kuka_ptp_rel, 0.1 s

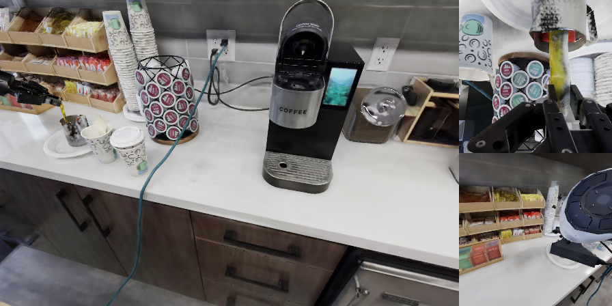R joints 64 23 -32 -121 -60 127 130, 571 181 166, 52 -63 -58, 77 64 -1, 20. Camera 78 -567 478, 76 24 -61, 29 -96 0

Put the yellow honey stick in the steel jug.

PTP_REL {A1 -0.01, A2 0.92, A3 0.06, A4 0.08, A5 -0.01, A6 0.51, A7 0.68}
GRIP(0.0)
